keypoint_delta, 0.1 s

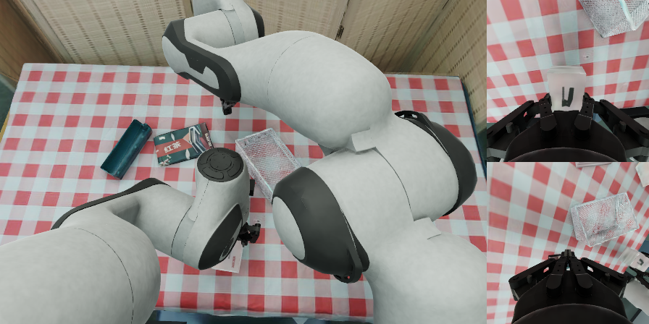R -50 736 458, 3 97 -25, 30 -25 -92, 1. L -40 775 128, -1 98 -17, 99 -2 -15, 55. Camera 869, -1 92 38, 100 1 0

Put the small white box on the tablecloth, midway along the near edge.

R500500500501499496498501504 L495545483487503510510499490
